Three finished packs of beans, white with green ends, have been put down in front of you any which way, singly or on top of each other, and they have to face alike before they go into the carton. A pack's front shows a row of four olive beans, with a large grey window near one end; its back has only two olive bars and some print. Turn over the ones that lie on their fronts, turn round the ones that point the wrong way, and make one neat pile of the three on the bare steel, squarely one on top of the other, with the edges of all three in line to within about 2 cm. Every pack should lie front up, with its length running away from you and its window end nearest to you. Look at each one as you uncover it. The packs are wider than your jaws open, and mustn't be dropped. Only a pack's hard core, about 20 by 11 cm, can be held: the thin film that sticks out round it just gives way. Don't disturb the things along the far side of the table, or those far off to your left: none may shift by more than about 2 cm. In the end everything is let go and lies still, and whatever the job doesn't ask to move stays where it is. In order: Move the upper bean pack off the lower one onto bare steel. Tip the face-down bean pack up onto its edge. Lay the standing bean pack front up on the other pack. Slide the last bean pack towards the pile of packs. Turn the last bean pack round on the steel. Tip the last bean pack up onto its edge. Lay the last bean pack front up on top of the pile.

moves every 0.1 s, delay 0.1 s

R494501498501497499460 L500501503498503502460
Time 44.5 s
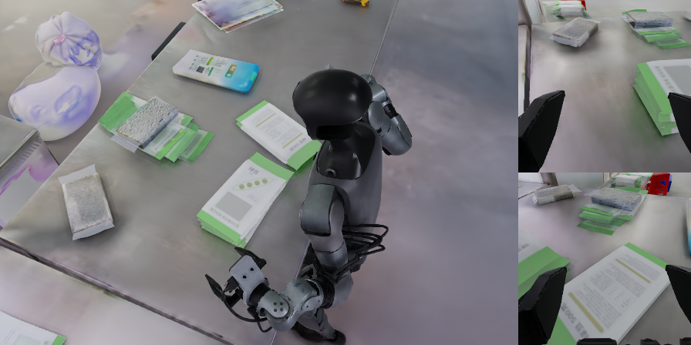C554 R530698458403526495495500600082e595701423 L485699331434526570572499569082e545712324

R489502496502495498460 L499502505497507504460
R485503495502493497460 L499502507496509505460
R485504496502494496460 L499502507496509505460e505493492
R485503495502493496465 L499502507495509505464e507491490
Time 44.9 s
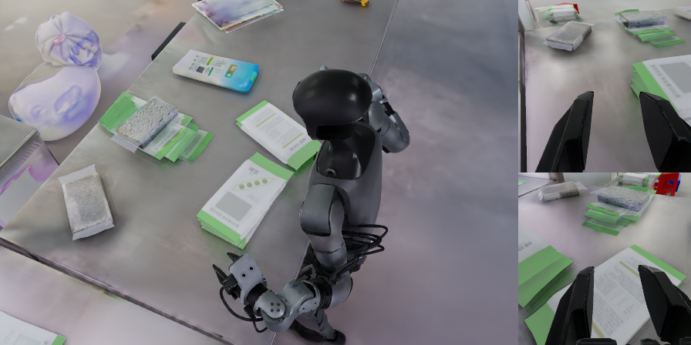C554 R525698456405528489488499599018e594701426 L484700333438526574577505563019e545711324

R485504495503493496482 L499501508496510506482
R484504495503493497500 L498500509497510507500
R486504495502494497500 L499501507496509506500
R487504495502493496500 L499503507495509506500e502491489
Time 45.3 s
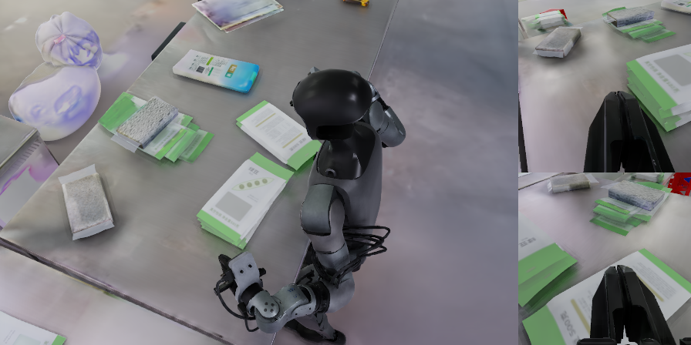C554 R520700454407532482480496598000e592700431 L484701335445525580583513554000e545709321

R486504494503493496500 L499503508495510506500e502489487
R485504494503492496500 L500502510496512507500
R489503496502494497500 L499499507498509506500
R490504495502494496500 L500501507496509506500
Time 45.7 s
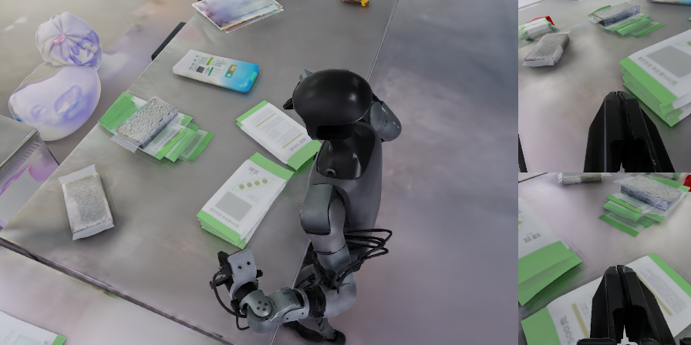C554 R516701451410536474470494595000e589699435 L483702337453526584588522543000e545707318

R489504493503493496500 L499502507494510506500e496491489
R488504492503492496500 L499503508494511507500e496488486
R488505492503491496500 L499502509495512508500
R488505491504491496500 L499502510496513509500
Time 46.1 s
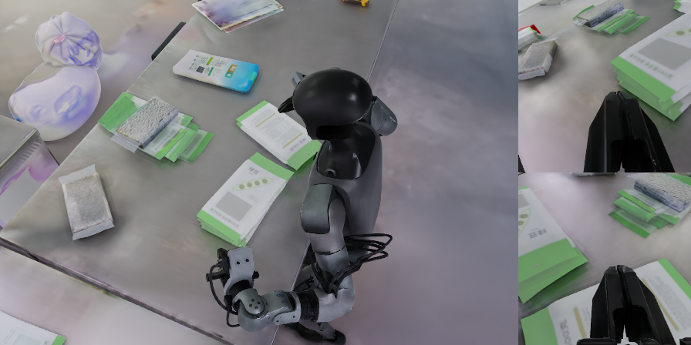C554 R512703448415541467461493592000e587698440 L482703340461530587591531530000e542705315

R489504492504491496500 L499502509495512508500
R490504491504491496500 L499504508494512507500e490490490
R490504490504490495500 L499504509493512507500e489487488
R491503491503491496500 L500502508495511507500
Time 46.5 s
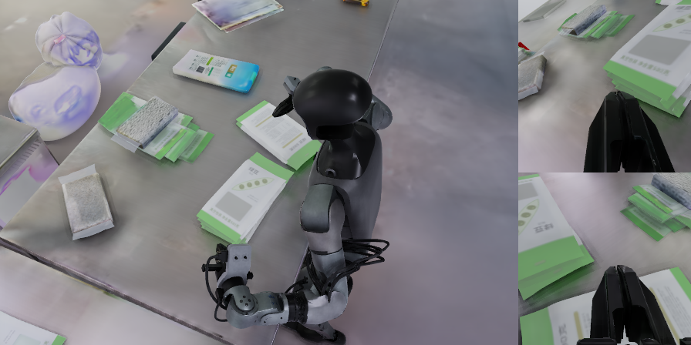C554 R508704444421546460451491586000e583697444 L481705343473534590591540512000e537704313

R492503491503491496500 L499501509496511508500
R492504490504491496500 L499501509495513509500
R492503491504492496500 L499503507495511507500e487488491
R492504491504491496500 L499504507494511507500e487485490
